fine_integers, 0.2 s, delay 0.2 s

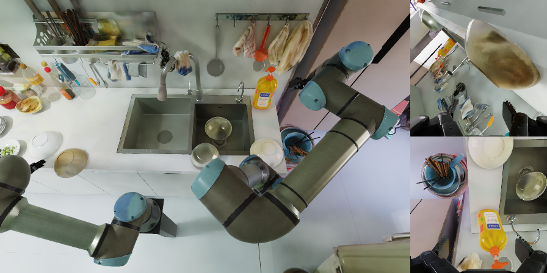R 361 -416 588, 44 -4 -90, 13 99 3, 88. L 277 817 276, 57 -82 -6, 59 45 -67, 60. Camera -187 15 1229, 50 -3 -87, -8 -100 -2
36137,-41596,58828,1877,26751,-67,8759,27703,81730,27583,2103,17822,-12724,6040

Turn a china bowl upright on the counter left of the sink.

36138,-41596,58831,1877,26750,-67,8760,24024,83628,27002,1153,17178,-12232,6038
